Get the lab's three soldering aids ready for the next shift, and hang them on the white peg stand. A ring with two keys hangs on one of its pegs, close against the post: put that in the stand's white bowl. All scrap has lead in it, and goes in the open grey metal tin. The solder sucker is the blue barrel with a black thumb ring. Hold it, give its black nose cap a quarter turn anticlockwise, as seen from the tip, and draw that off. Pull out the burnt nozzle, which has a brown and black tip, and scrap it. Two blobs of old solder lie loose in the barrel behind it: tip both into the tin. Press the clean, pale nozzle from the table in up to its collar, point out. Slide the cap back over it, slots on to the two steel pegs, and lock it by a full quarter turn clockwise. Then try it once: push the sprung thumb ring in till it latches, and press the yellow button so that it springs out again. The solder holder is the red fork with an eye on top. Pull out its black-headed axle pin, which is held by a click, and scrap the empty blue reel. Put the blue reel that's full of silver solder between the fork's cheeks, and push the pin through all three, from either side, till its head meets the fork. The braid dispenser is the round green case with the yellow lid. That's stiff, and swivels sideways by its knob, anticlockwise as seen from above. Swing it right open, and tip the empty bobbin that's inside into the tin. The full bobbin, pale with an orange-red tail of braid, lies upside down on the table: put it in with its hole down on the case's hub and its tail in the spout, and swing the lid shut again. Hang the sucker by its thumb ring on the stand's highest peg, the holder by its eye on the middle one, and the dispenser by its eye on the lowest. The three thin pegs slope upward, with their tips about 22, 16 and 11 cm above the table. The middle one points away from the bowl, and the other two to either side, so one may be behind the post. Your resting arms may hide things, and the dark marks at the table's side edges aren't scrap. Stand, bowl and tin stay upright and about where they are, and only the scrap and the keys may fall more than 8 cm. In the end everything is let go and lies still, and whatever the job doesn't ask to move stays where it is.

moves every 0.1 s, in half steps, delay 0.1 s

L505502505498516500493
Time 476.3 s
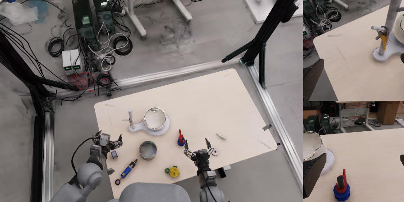C562 R563783347491527596600498509101e575760183 L456784353514558580598501482100e389749221

L510504513498532502493
L497508521499534506487e417402560
L499512520497534505491e422398570
L504510524497534507486
L506510523497534505490
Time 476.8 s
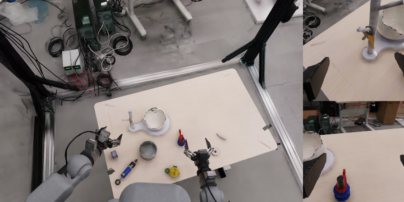C562 R563783347491527596600498509101e575760183 L460785355536560571589501455086e375732231

L509508527497534505485e474452563
L505510532499534504489e482466566
L509510533499534504484
L508512535497534505488
L512508538498534502485
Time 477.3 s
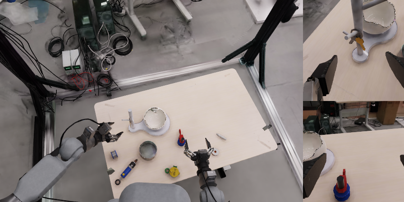C562 R563783347491527596600498509101e575760183 L466788361557564551566501425062e372726247

L513510542498532502490
L514510538498530502490e520522570
L510506535500526500494e516512562
L505506528500520502500
L503504518498510502500
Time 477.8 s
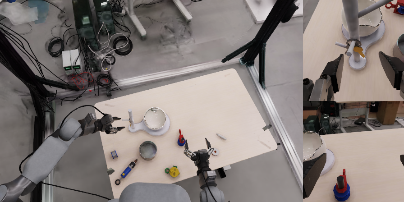C562 R563783347491527596600498509101e575760183 L469791367567566533543501410049e376732261

L505502515500508500500
L506504513500512500500
L507506515498514500500
L505504517498512500500
L505504517500512502500
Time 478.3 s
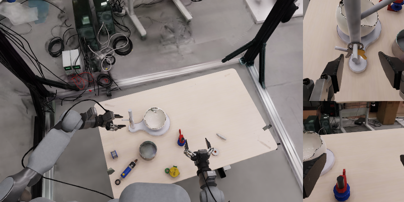C562 R563783347491527596600498509101e575760183 L471792370571567525533500406049e379735268

L504504512500508502500
L501500508
hold
hold
hold
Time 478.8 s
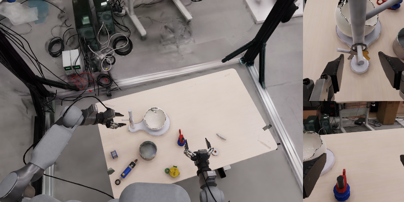C562 R563783347491527596600498509101e575760183 L472792371571567522530500405049e381736272

hold
L519514507500508502500
L536528512501514504500
L538528512500508502500
L526524510
L511514504500500500460
L504504501500500500460
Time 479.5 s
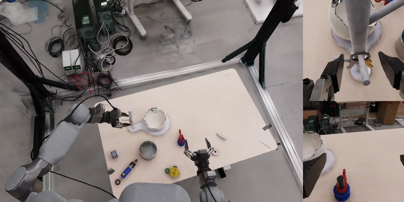C562 R563783347491527596600498509101e575760183 L479798373571568518524501403043e386739278

L498500502500500500463
L498500502500500500470
L498500502500500500470
L500500500500500500470
L494490499
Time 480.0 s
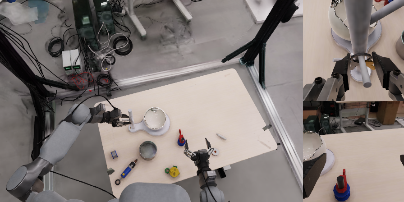C562 R563783347491527596600498509101e575760183 L479798374571568518524501403031e386739278

L488482498
L473472494
L464466490
L458464489
L459468486
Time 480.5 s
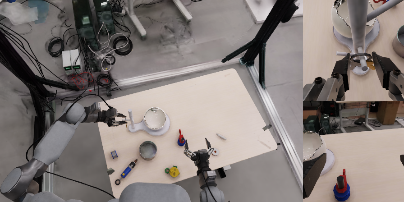C562 R563783347491527596600498509101e575760183 L471792372571568518524501403031e383736276

L460470501498500500490
L462470516496500501490
L480472548492500499490
L495478568489500498490
L506480574489502498490
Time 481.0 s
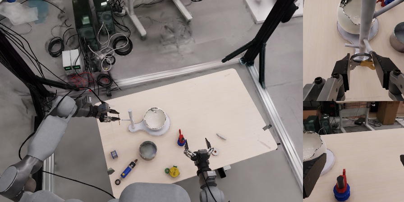C562 R563783347491527596600498509101e575760183 L465786376571569513522496403031e383732280

L521480563489502498490
L542476556491500497490
L553480548491502497490e542476568
L559482537491502497490e538472561
L559486527492502499490
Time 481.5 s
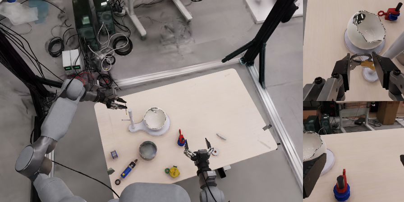C562 R563783347491527596600498509101e575760183 L476781391573568505520486403031e395731299

L566488519492504499490
L540492512
L542492507496502499490
L555496503493502497490e523482527
L577494499493504497490e532480535
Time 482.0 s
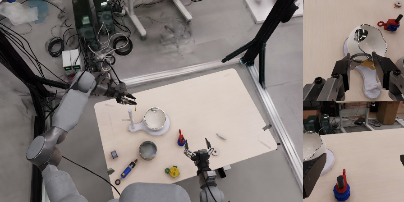C562 R563783347491527596600498509101e575760183 L488779393574567500517481403031e403729307

L541500501
L539500493494504499490
L555504489491504495490
L576504483489508496490
L545502489493504497490e519484519
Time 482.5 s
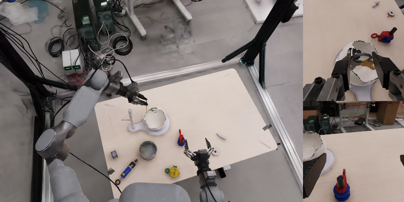C562 R563783347491527596600498509101e575760183 L504779391575565493513475404031e410727313

L531512481491506497490e512484514
L531528468488510498490
L550530459485512494490
L532540470489506496490
L510546486493502497490
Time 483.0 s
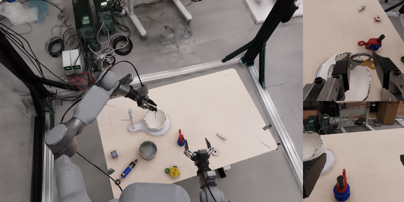C562 R563783347491527596600498509101e575760183 L515783384577561481504466406031e418727317

L501544492e509500505
L503526493e503490506
L496524499
L496518503
L498520502
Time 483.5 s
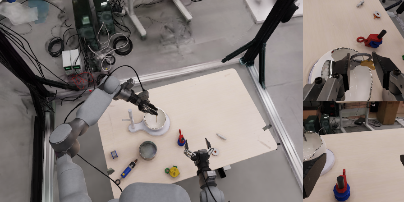C562 R563783347491527596600498509101e575760183 L515791383577560479503464407031e420728318

L502520500
L500520498
L500518498e505494505
L500518498e505492505
L496514501
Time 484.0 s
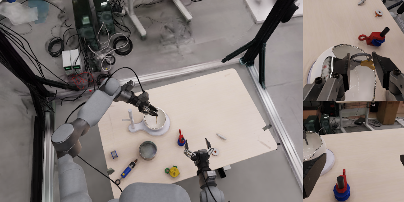C562 R563783347491527596600498509101e575760183 L516795383577560479503463407031e421729318

L500504502500500500515
L502500502500500500515
L502498500500500500513
L500498500500500500505
hold
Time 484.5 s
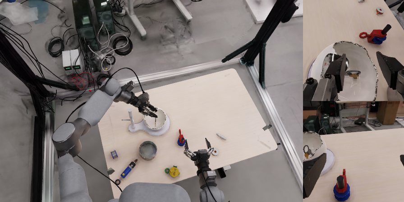C562 R563783347491527596600498509101e575760183 L516796383577560479503464407044e422728318

hold
hold
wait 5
L500468500
L502434500
L515434479503502508500
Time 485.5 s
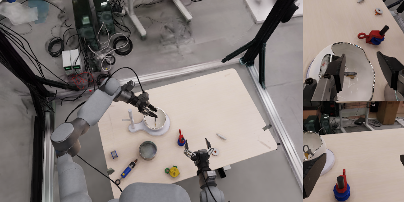C562 R563783347491527596600498509101e575760183 L515793382577561479504463407044e420727318

L529454453503502518500
L534466438501504518500
L519478430505500517505e455466487
L498492429505494517505e442466477
L487502419503496520500
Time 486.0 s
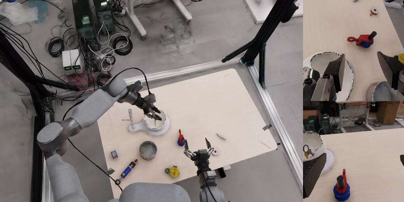C562 R563783347491527596600498509101e575760183 L519783372568571483512465407047e410718316

L487506419505494517500
L475514425507492517500
L467522424505492517500
L481514448502496512500e483438493
L480514453502496510500e482458487
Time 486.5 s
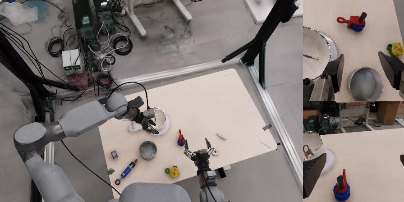C562 R563783347491527596600498509101e575760183 L514786354558581491525471408049e397702311

L468520453506488511500
L465526435504488513500
L484514452501496508500e488468490
L481516459501494506505
L467526459504486510505
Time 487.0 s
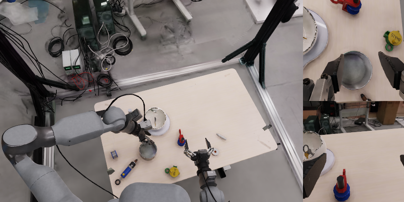C562 R563783347491527596600498509101e575760183 L508790344551586498536477410049e391695306

L463532437502486512500e475488474
L482520452501494506500e492474491
L477518461503492506500
L464528463504484510500
L462536441502484510500e485492482
